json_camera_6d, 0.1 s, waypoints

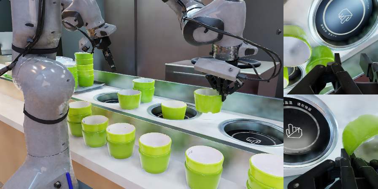R 289 10 846, 13 80 58, -74 -31 60, 6. L -140 -132 1149, 30 80 51, -24 -45 86, 40. Camera 345, 0 -96 -27
{"right": {"position": [0.289, 0.010, 0.846], "rotation": [-0.662, 0.507, -0.552, -0.738, -0.314, 0.597], "gripper": 0.006}, "left": {"position": [-0.140, -0.132, 1.149], "rotation": [-0.922, 0.383, -0.056, -0.240, -0.454, 0.858], "gripper": 0.040}}

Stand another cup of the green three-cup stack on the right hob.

{"right": {"position": [0.338, 0.022, 0.826], "rotation": [-0.678, 0.490, -0.549, -0.726, -0.328, 0.604], "gripper": 0.000}, "left": {"position": [-0.091, -0.109, 1.141], "rotation": [-0.926, 0.370, -0.073, -0.241, -0.432, 0.869], "gripper": 0.040}}
